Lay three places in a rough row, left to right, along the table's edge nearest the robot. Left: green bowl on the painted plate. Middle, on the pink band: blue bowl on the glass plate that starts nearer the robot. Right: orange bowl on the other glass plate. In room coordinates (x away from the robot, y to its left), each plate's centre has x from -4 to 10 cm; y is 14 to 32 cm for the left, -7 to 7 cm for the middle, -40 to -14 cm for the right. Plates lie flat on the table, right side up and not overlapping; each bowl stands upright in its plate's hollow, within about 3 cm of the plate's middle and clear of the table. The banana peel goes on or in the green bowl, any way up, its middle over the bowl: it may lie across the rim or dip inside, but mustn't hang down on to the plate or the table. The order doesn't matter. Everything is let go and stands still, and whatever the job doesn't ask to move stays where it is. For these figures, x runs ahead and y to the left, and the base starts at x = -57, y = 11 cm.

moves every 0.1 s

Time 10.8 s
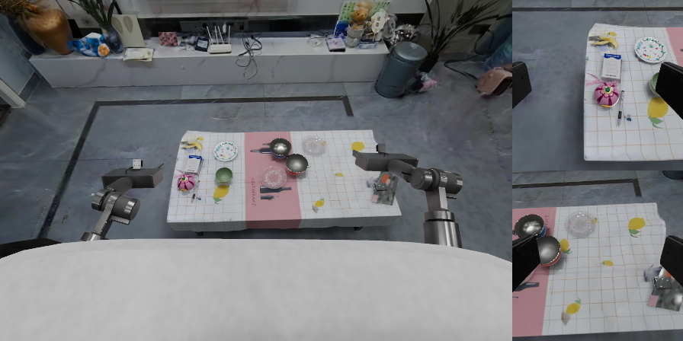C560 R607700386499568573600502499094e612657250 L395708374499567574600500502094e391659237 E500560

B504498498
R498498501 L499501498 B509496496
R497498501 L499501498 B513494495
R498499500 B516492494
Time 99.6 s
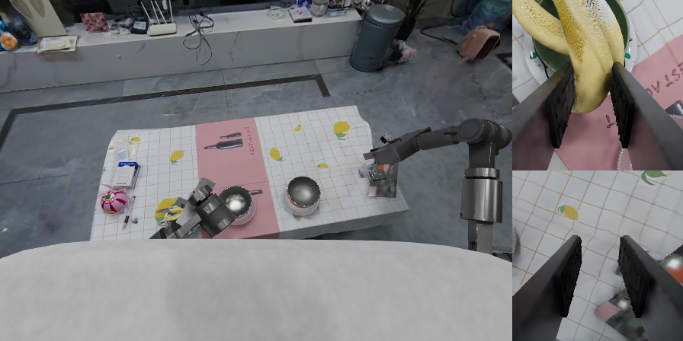C559 R602685373468587538584507553027e630647271 L444705325469592523540491591023e419657254 E500560

L500509500
L500507500
L500504500500499500527e495500505
L500501500499499500527e496500506
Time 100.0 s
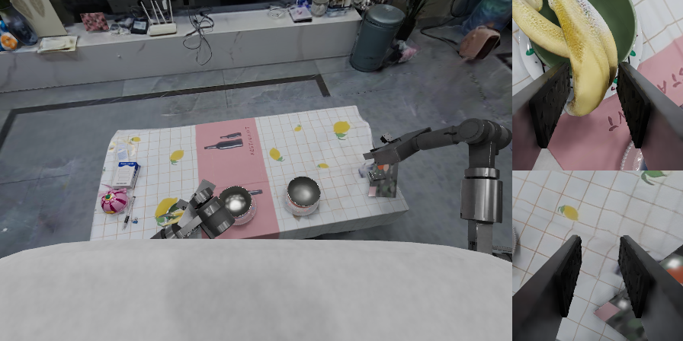C559 R602685373468587538584507553027e630647271 L444707324468592522539492592041e418658254 E500560

L499500500500500500516
hold
hold
hold
L502495499
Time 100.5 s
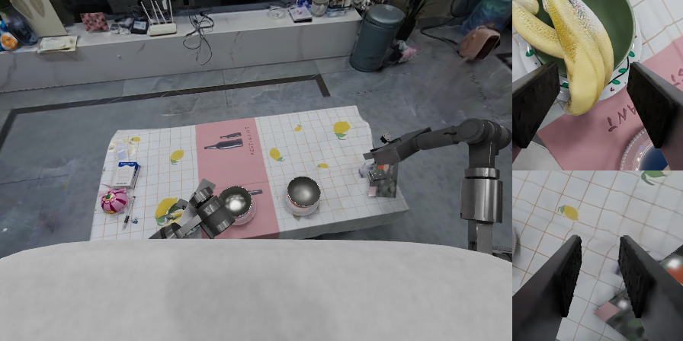C559 R602685373468587538584507553027e630647271 L444707324468592522539492592049e418657255 E500560

L504490498
L503493498
L501492500
L500488500
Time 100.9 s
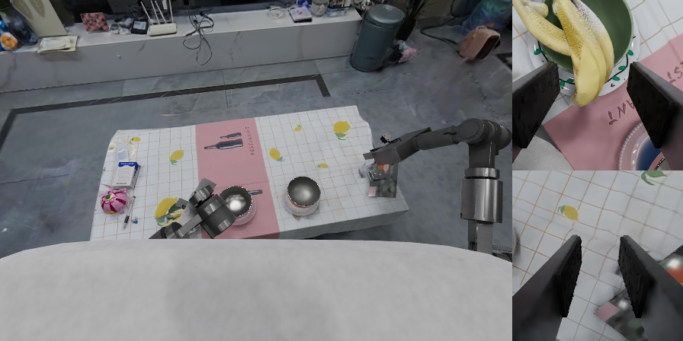C559 R602685373468587538584507553027e630647271 L444704323468592521539492592049e419657255 E500560

L500487500
L500487500e499498509
L500487500e499498510
L500487501
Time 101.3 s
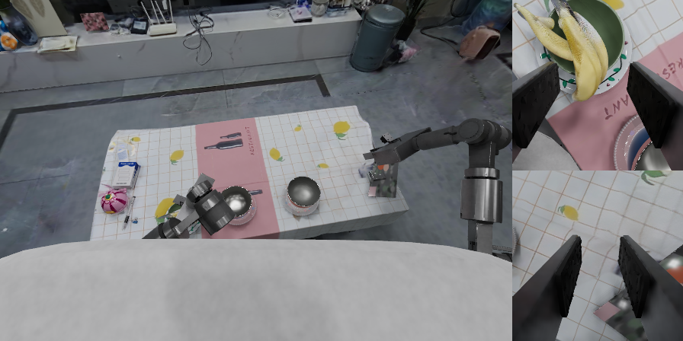C559 R602685373468587538584507553027e630647271 L444698323468592522539492592049e419656258 E500560

L500488500
L500494500
hold
hold
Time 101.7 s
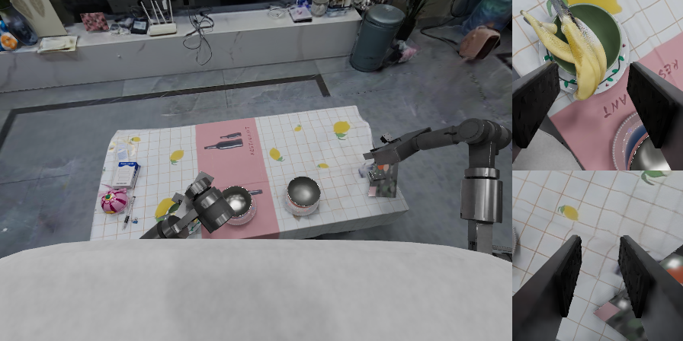C559 R602685373468587538584507553027e630647271 L444695324468592522539492592049e419656260 E500560

hold
L495501507e498499505
L480501527499501502500e491497517
L461500551499501503500e484492531
L445495568500500503500e477488541
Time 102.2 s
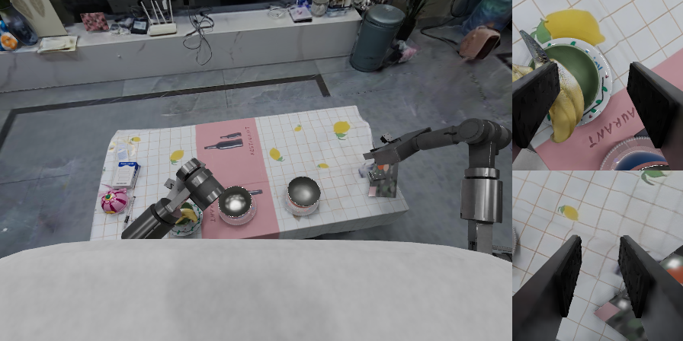C559 R602685373468587538584507553027e630647271 L433695339466592521541494591049e415653269 E500560

L436488575e474483546
L434482574500499499500e475480545
L439479565501498497500e477479540
L452479550502498497500e481482531
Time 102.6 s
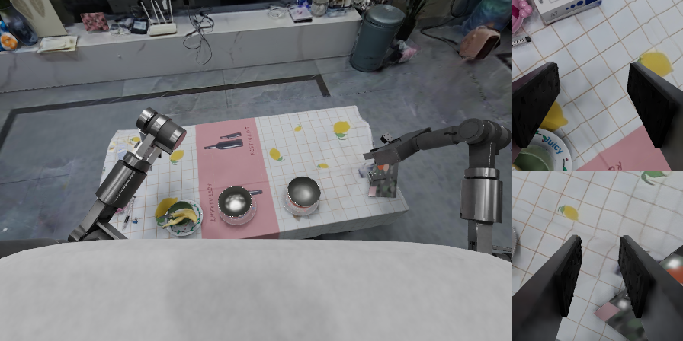C559 R602685373468587538584507553027e630647271 L406688368467592521539493592049e405646285 E500560

L471486530502499498500e489488518
L489494511e496496506
L498499502
hold
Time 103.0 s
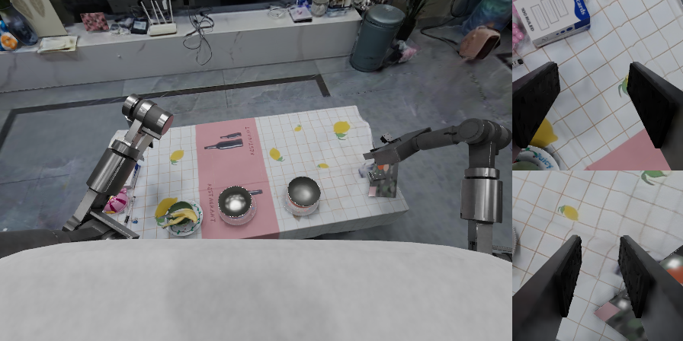C559 R602685373468587538584507553027e630647271 L401684374468592522539491592049e403643290 E500560

hold
hold
hold
hold
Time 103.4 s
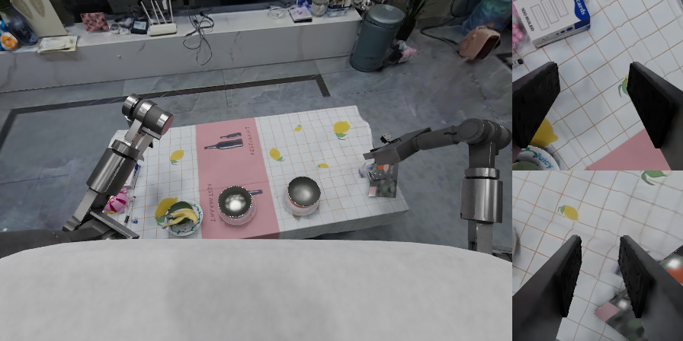C559 R602685373468587538584507553027e630647271 L401684374468592522539491592049e403643290 E500560

hold
hold
hold
hold
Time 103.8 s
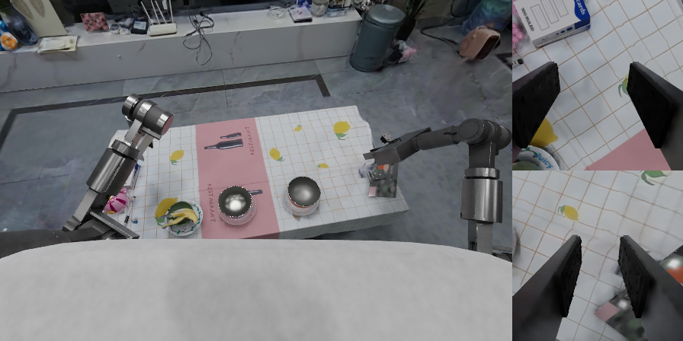C559 R602685373468587538584507553027e630647271 L401684374468592522539491592049e403643290 E500560

hold
hold
hold
hold
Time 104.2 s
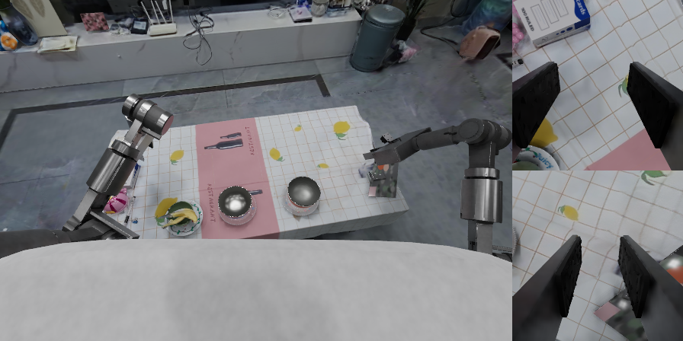C559 R602685373468587538584507553027e630647271 L401684374468592522539491592049e403643290 E500560

done
